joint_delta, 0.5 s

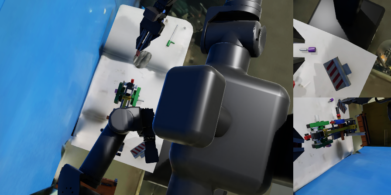R joints 29 -100 27 -110 -45 -32 23, 273 -269 175, 24 80 -55, 96 -27 3, 8. L joints 118 158 74 -114 -45 -55 -76, 130 32 82, -9 4 -100, 90 43 -6, 25. Camera 124 99 1150, 6 -18 -98, -95 -32 0

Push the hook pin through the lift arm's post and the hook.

R500500500500500500500492 L538459476449398537494502
